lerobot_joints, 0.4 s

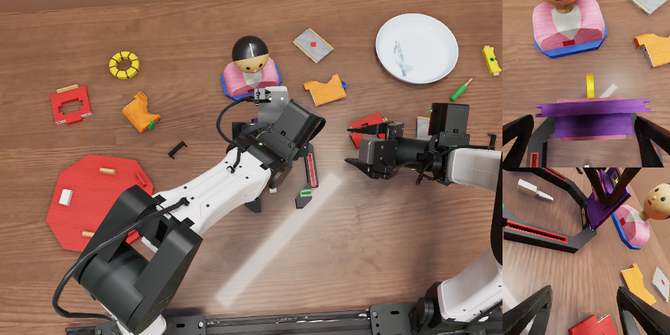R joints -9 105 40 2 -60 -97, 342 -156 51, 39 80 -45, 83 -9 56, 59. L joints -42 105 64 -17 -26 -32, 372 12 80, 64 -2 -77, -4 -100 -1, 92. Camera 30 52 850, 33 0 -94, -6 -100 -2
{"right_j1.pos": -8.6, "right_j2.pos": 105.1, "right_j3.pos": 40.1, "right_j4.pos": 2.0, "right_j5.pos": -60.4, "right_j6.pos": -97.0, "right_grip.pos": 63, "left_j1.pos": -42.4, "left_j2.pos": 105.3, "left_j3.pos": 64.1, "left_j4.pos": -16.8, "left_j5.pos": -26.1, "left_j6.pos": -32.3, "left_grip.pos": 99}

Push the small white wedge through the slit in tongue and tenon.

{"right_j1.pos": -3.2, "right_j2.pos": 98.1, "right_j3.pos": 44.5, "right_j4.pos": -9.2, "right_j5.pos": -48.8, "right_j6.pos": -81.5, "right_grip.pos": 25, "left_j1.pos": -43.9, "left_j2.pos": 96.9, "left_j3.pos": 61.7, "left_j4.pos": -19.6, "left_j5.pos": -25.8, "left_j6.pos": -30.6, "left_grip.pos": 100}
